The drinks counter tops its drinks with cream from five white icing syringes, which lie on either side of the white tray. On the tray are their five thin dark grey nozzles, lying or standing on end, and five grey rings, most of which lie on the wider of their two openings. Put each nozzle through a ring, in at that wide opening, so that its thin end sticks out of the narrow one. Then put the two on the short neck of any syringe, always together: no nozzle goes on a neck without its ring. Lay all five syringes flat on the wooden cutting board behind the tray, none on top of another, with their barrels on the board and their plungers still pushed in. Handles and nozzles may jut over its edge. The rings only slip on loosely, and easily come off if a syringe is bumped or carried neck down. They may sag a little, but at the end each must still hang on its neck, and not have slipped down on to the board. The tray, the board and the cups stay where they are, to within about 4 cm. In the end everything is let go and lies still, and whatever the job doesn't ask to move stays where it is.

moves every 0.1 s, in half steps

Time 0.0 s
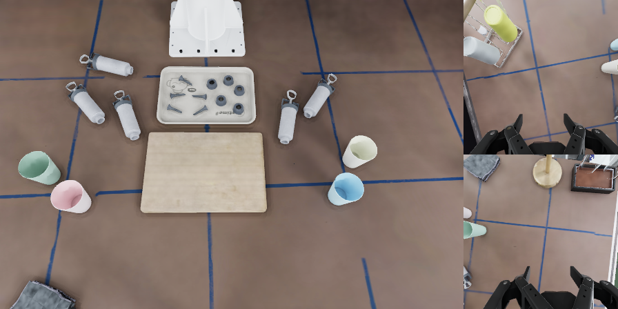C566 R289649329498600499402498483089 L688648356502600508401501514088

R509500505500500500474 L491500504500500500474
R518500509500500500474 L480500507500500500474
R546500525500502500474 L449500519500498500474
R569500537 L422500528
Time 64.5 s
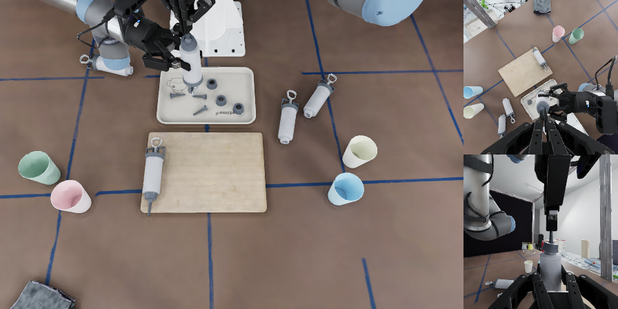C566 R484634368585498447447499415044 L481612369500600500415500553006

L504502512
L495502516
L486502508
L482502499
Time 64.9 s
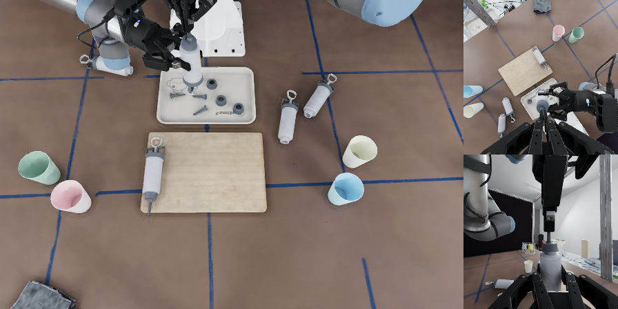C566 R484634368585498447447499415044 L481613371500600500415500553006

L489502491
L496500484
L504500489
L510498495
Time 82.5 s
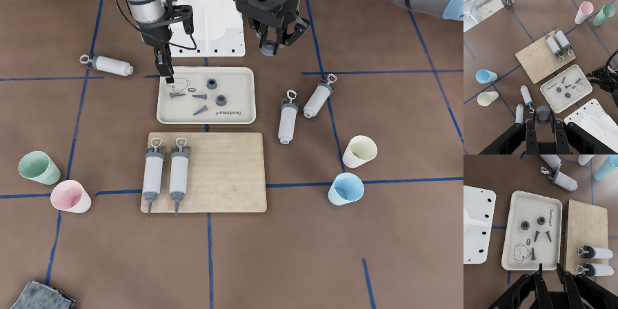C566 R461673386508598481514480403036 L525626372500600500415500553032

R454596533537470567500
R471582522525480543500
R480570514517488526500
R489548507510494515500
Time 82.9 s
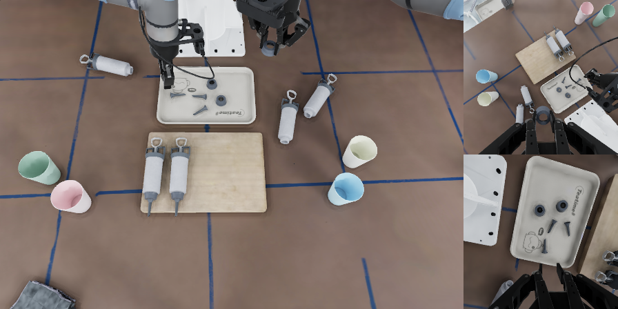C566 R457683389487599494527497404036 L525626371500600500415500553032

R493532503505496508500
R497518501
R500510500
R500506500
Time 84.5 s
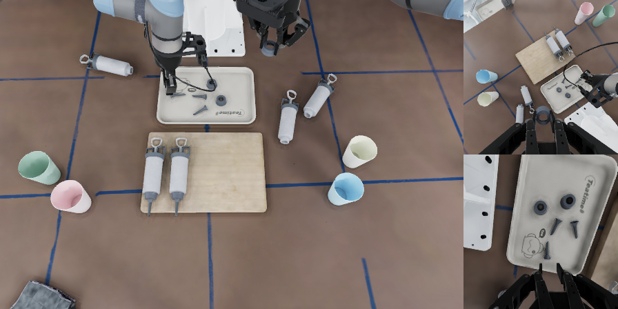C566 R457692390485599496524499403036 L525626371500600500415500553032

R497570501
R497558501
R496540500
R496526500
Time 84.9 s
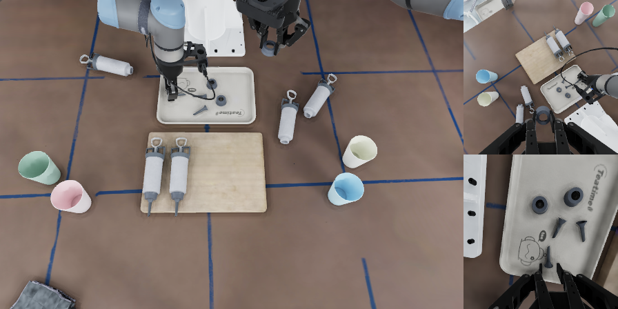C566 R457699390486599496523500403036 L525626371500600500415500553032

R496514500
R496508500
R496504500
R497502501
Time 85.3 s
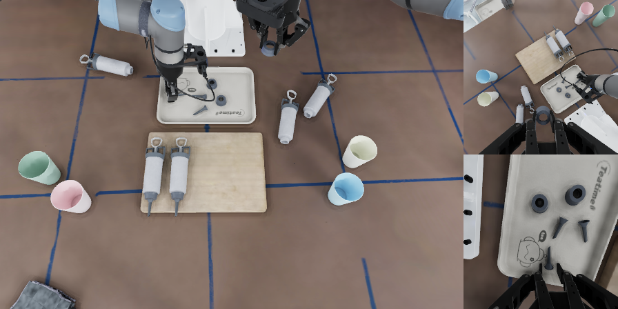C566 R457700390486599496523500403036 L525626371500600500415500553032

hold
hold
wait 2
R500498500500500500464
R500498500500500500464
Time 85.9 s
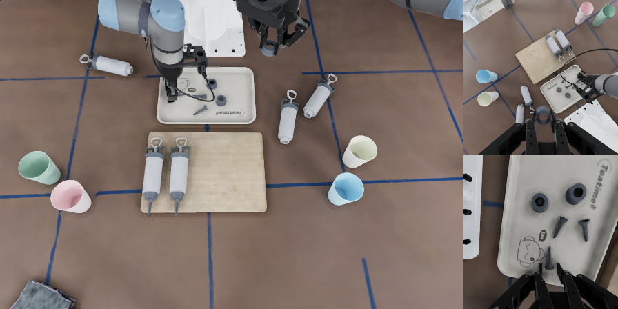C566 R456701390485599496523500403036 L525626371500600500415500553032

R500498500500500500464
hold
R500498500500500500474
R500498500500500500481
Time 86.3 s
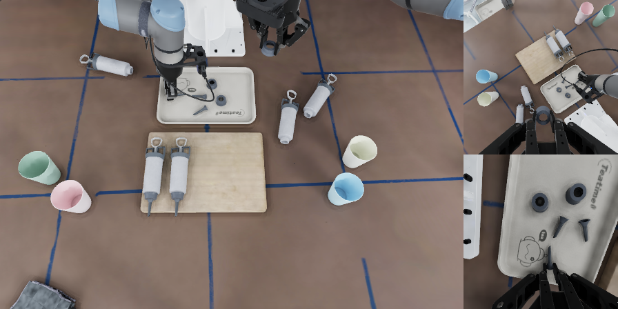C566 R456700390485599496523500403020 L525626371500600500415500553032

R500490500500500500481 L490496501
R500480500500500500481 L480492502
R500450500 L451478508
R501424498 L425468513
R505390496496502495490 L384452519
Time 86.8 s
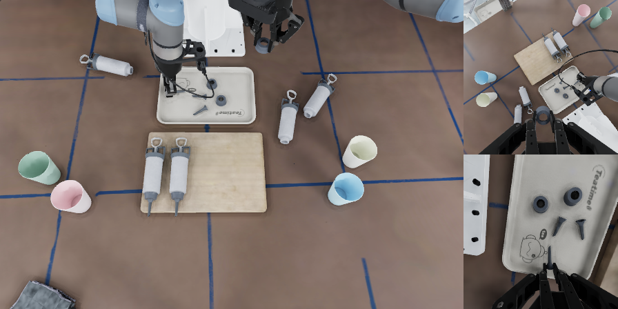C566 R456695390485599496523500403020 L520624372500600500415500553032

R510364492493506489490 L352440525
R523358481480514467490 L326440517
R532362470468524448490 L310446505
R543372460460534427490 L322462489
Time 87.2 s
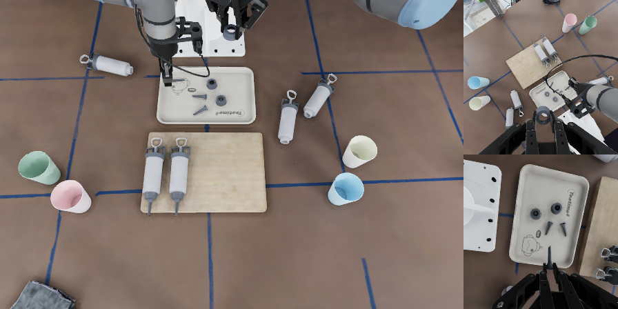C566 R458679388496599489517490402020 L501617374500600500415500553032

R553380455454540409490 L337478477
R561382453456544394490 L374492473
R563382449458544386490 L404500473
R563382449464542378490 L437502481
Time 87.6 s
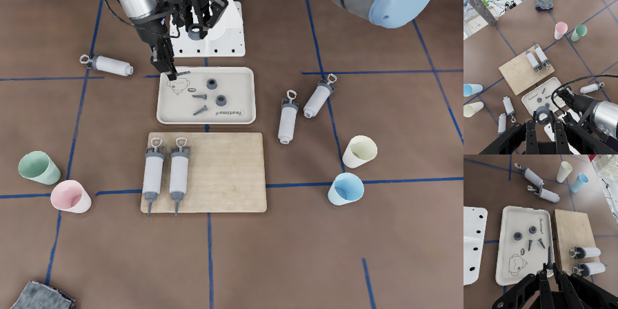C566 R466666382532589468492469405020 L484616371500600500415500552032

R561380448468540374490 L463502487
R559382449475534371490 L481500493
R554384449479528371490 L490500497
R550388451484522371490 L494500499
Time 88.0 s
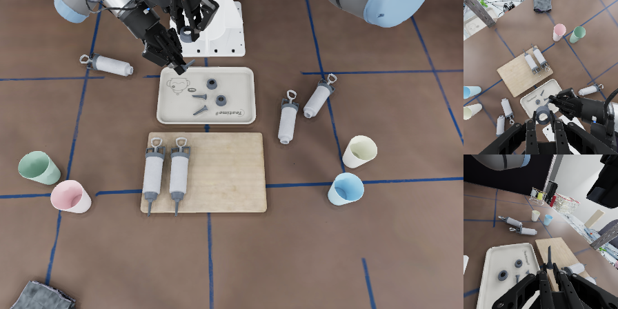C566 R475652376566558452462470412020 L481616370500600500415500552032

R548390452487516373490
R540402456490508384490
R534414462493504398490
R525436470495500422490
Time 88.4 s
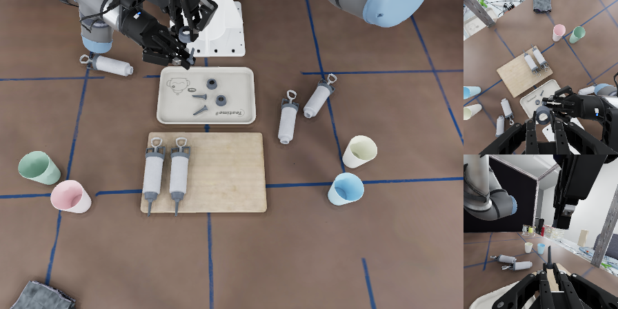C566 R481639371583518447448489415020 L481616370500600500415500553032

R516452477496500441490
R509470485497498463490
R504482489499500478490
R501492494500500488490
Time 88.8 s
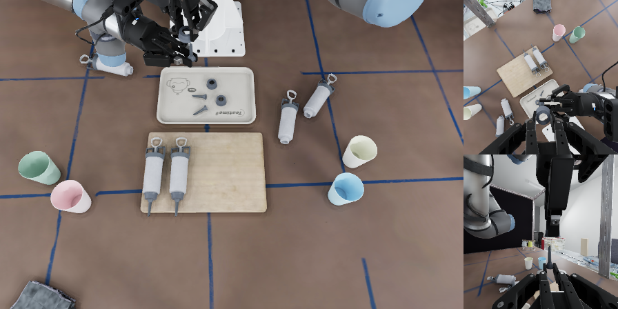C566 R482635369585501447447498415020 L481616370500600500415500553032

R500496496
hold
hold
hold
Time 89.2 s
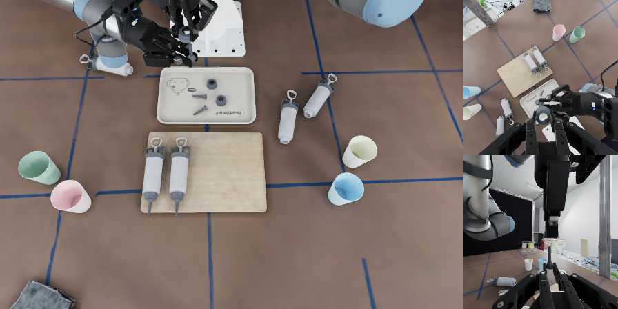C566 R482634369585500447447499415020 L481616370500600500415500553032

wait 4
L504508500
L507514500
L511530497
L511544497
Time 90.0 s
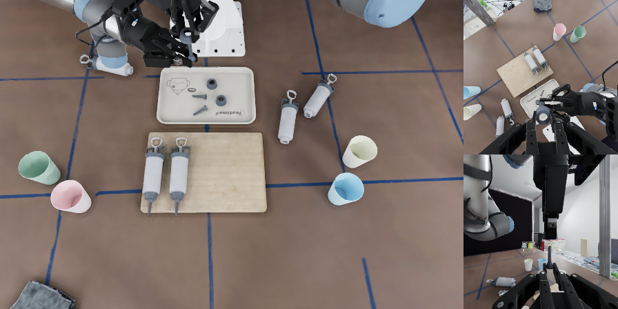C566 R482635368585500447447499415020 L481618370500600500415500553032

L508556498
L505564499
L503562499
L503560499
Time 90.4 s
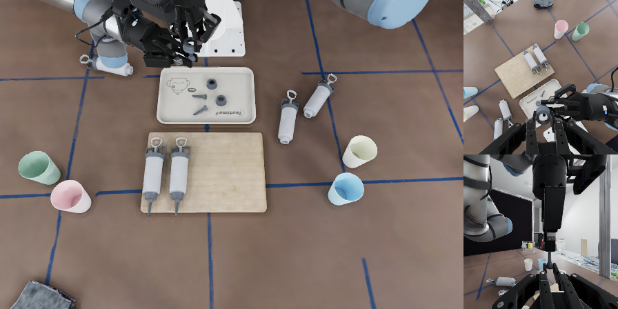C566 R482635368585500447447499415020 L482624369500600500415500553032

L500550500
L500542500
L500530500
L500520500
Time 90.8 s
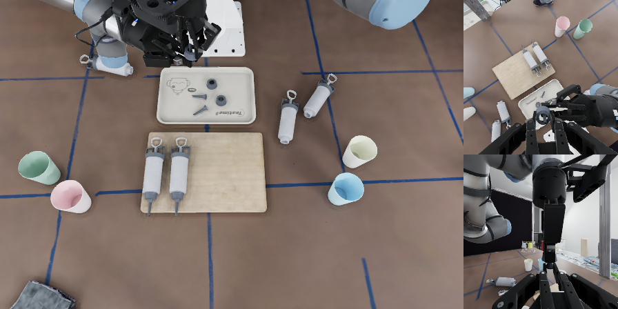C566 R482634368585500447447499415020 L482629369500600500415500553032

L500512500
L500508500
L500504500
hold
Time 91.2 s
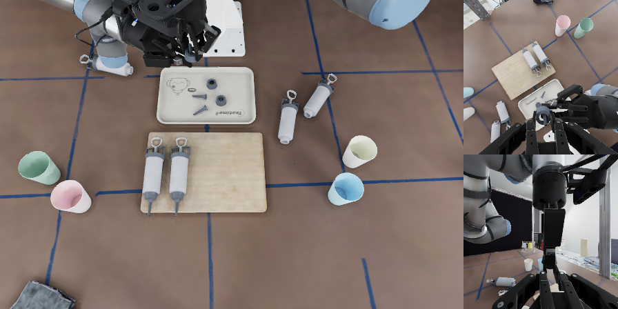C566 R482634368585500447447499415020 L482630369500600500415500553032

hold
hold
L500498500500502500514
L500498500500502500511
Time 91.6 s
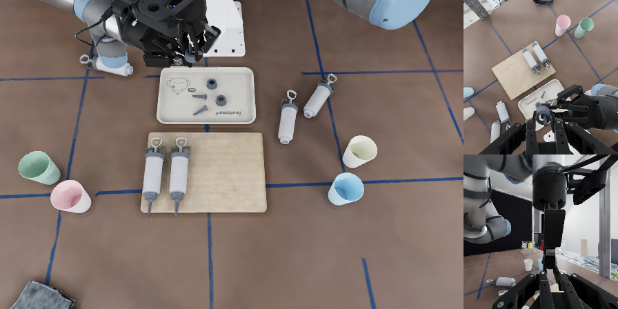C566 R482634368585500447447499415020 L482631369500600500415500553032

L501490498500502500511
L501482498500500500511
L499472497500500500506
L498464496
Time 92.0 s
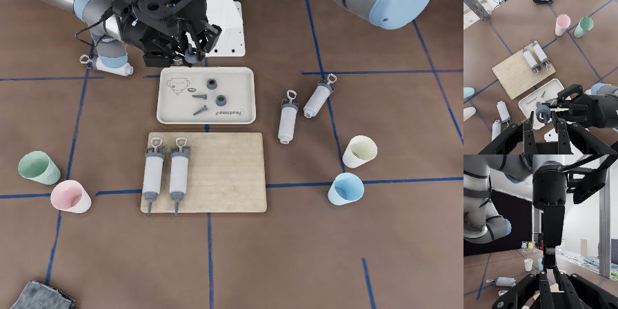C566 R482634369585500447447499415020 L482629369500600500415500553043

L498468496
L498476496
L498484499
L498490499
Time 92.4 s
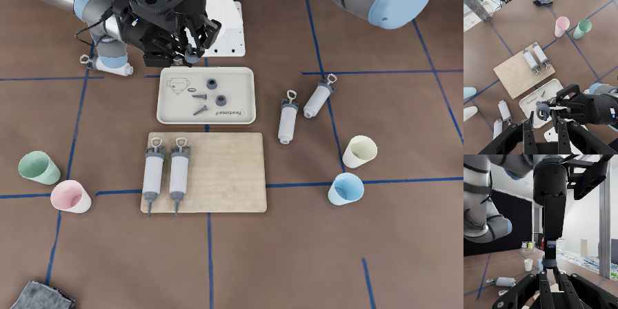C566 R482634369585500447447499415020 L482627369500600500415500553043

L498494499
hold
hold
hold
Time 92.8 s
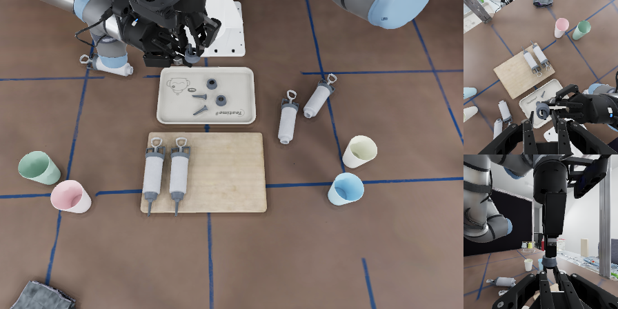C566 R482634369585500447447499415019 L482626369500600500415500553043

hold
L500502500500500500460
L500500500500500500460
L500502500500500500460
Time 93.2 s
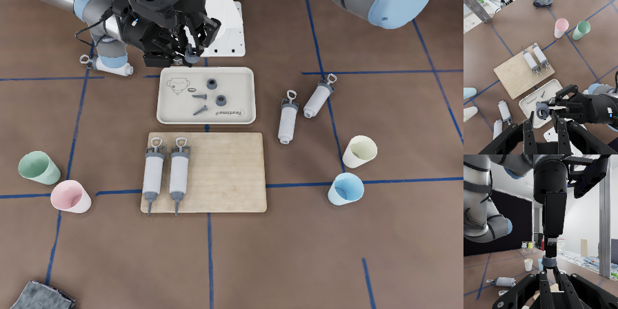C566 R482634369585500447447499415019 L482626369500600500415500553035

hold
L502502501500500500474
L502502501501500498489
L503502499499500497495
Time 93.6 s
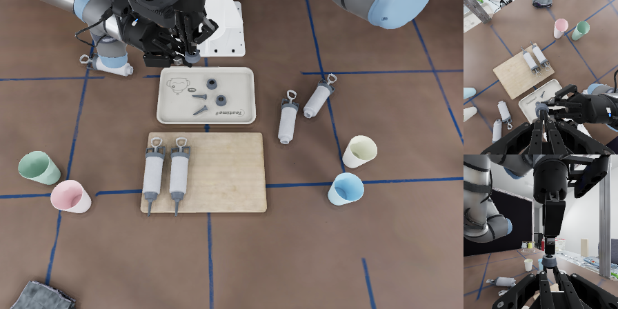C566 R482634369585500447447499415019 L482626369499600500415499553006

L503502499499500497495
L503502499499500497495
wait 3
L504502498
L504502498
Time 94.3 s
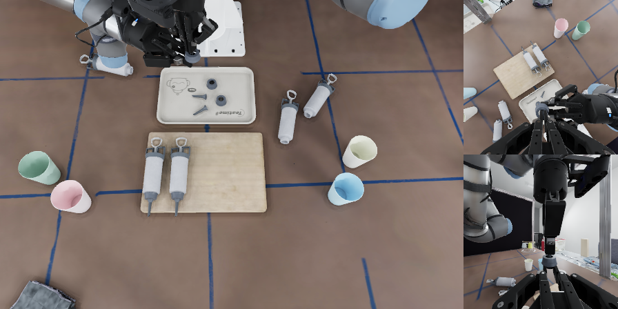C566 R482634369585500447447499415019 L482626369500600500415500553006

R500500500500500500514 L504500498
R500500500500500500506
R500500500500500500506
R500500500500500500506 L504502498
